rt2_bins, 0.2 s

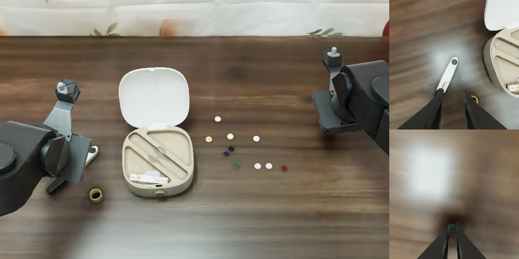R 572 -263 13, 15 3 -99, 18 -98 0, 9. L 479 179 74, 41 -11 -90, -26 -96 0, 27. Camera 103 -14 770, 52 0 -85, 0 -100 0

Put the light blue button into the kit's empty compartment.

0 128 129 132 128 128 128 245 128 128 128 128 128 128 184
